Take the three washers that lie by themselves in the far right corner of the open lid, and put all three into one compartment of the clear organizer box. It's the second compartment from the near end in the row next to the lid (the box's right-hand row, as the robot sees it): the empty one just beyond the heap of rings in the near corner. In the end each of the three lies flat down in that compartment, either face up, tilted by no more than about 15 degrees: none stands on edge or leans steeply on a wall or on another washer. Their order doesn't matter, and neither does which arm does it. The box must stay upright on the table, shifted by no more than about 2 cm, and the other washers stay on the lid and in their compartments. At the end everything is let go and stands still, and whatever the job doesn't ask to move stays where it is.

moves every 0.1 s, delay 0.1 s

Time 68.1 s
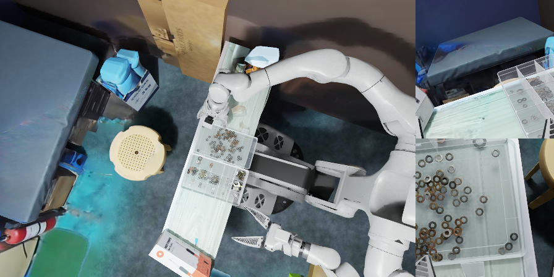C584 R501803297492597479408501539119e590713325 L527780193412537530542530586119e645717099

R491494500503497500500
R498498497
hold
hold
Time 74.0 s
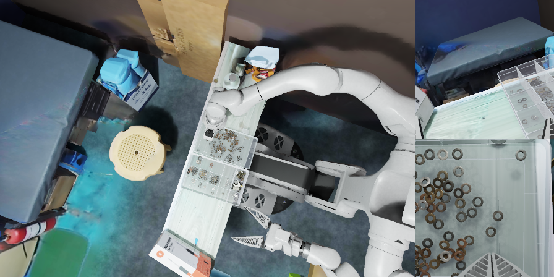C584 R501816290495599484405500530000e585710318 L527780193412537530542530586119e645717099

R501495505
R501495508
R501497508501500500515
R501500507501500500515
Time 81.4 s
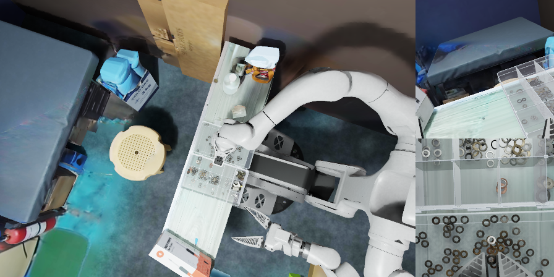C584 R512800268498600494405500532009e581696311 L527780193412537530542530586119e645717099

R516502447504499499500
R515506454
R512507465
R510507472
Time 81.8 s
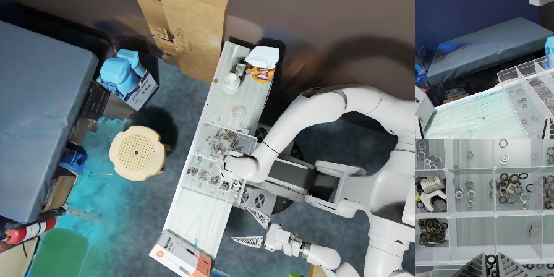C584 R518801247499600500405499530009e576697295 L527780193412537530542530586119e645717099

R506505482
R504503488
R502501493e500495495
R501500495e500494497
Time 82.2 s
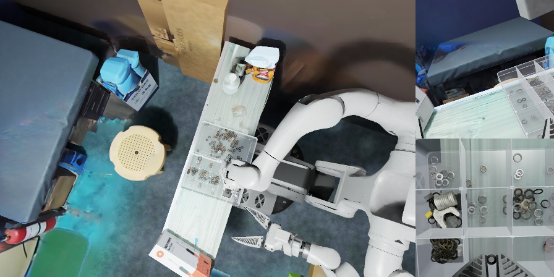C584 R520802242499600501405499530009e575699291 L527780193412537530542530586119e645717099

R496498498
R497499498
R498500498
R499500498
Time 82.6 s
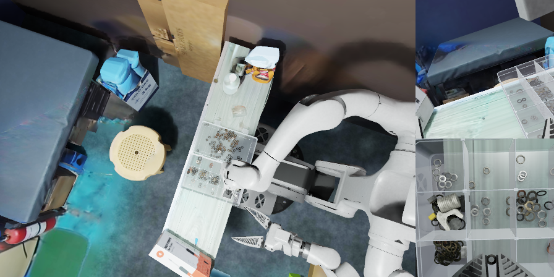C584 R521802241500600500405500531009e575698291 L527780193412537530542530586119e645717099

hold
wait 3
R500504499
R500508499
R500514497
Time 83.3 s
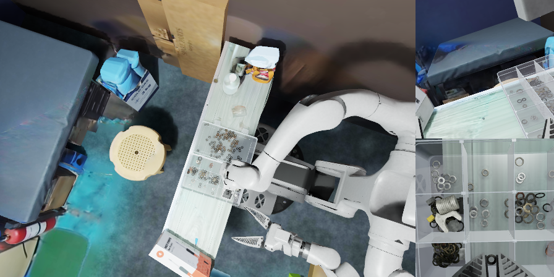C584 R521802241499600500405500530009e575698291 L527780193412537530542530586119e645717099

R499519497
R500519498
R500517498e499505493
R500512500e500501494
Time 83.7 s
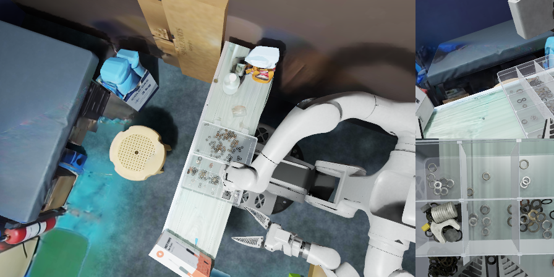C584 R520809239500600499405500530009e575702289 L527780193412537530542530586119e645717099

R499505498
R499501500500499500506
R500501501500500500506
hold
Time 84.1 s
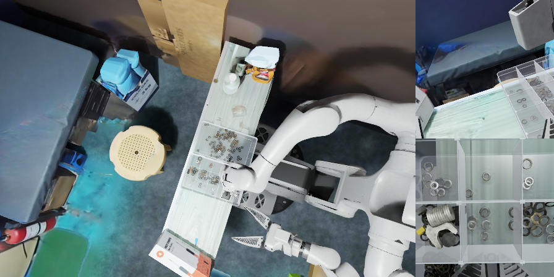C584 R520811238500600499404500530012e575702288 L527780193412537530542530586119e645717099

hold
hold
hold
hold
